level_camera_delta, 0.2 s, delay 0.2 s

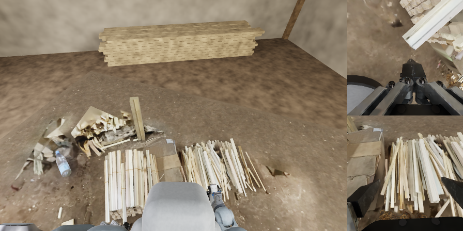R 237 1216 529, -10 56 82, 99 -2 13, 101. L -260 1233 272, 11 94 33, 45 -34 82, 0. Camera 1463, 0 71 70, 100 0 0

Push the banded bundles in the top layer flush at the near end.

L472498513500499507500
